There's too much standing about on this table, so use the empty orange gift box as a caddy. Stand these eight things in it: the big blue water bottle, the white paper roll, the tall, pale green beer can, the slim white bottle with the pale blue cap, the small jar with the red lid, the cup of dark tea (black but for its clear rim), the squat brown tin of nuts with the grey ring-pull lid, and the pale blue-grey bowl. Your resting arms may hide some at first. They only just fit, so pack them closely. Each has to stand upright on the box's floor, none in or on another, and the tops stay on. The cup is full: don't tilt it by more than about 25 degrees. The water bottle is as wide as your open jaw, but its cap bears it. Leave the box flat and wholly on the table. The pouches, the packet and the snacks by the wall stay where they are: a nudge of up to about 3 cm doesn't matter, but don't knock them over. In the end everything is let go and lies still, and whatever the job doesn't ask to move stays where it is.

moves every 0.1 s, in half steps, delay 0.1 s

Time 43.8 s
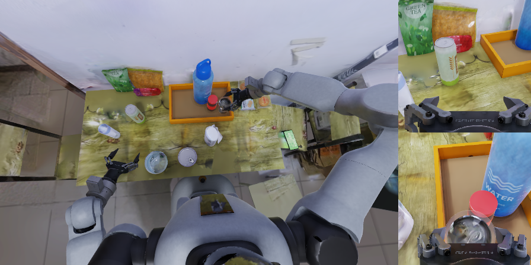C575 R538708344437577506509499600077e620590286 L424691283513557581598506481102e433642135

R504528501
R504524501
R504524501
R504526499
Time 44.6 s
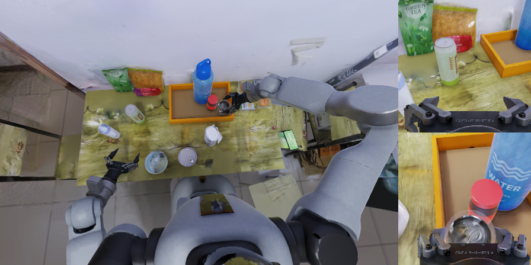C575 R538716344437577506509499600077e618595289 L424691283513557581598506481102e433642135

R504518499
R504514501
R504510501
R502506500
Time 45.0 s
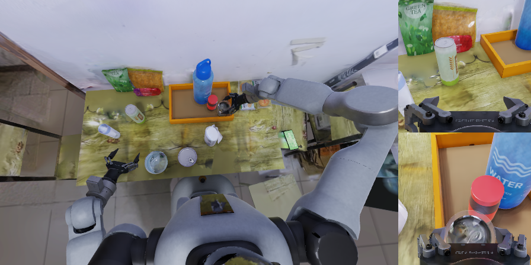C575 R539718344437577506509499600077e617596289 L424691283513557581598506481102e433642135

R502506498
R502506498
R502504498
hold
hold
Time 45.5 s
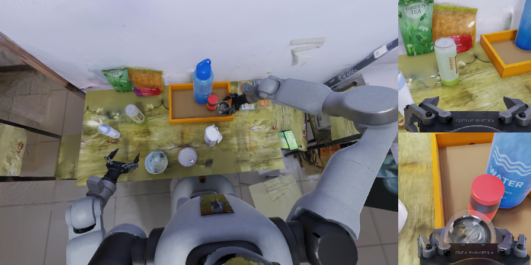C575 R539719344437577506509499600077e617597289 L424691283513557581598506481102e433642135

hold
R502500500498500500514
R502498500498500500514
R508490499500500500511
R514480498
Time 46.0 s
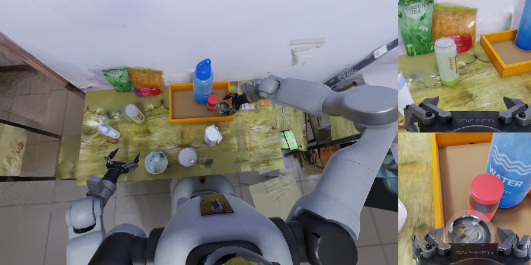C575 R539718344437577506509500600088e617596289 L424691283513557581598506481102e433642135

R527464498
R535454495
R549434495
R560420492
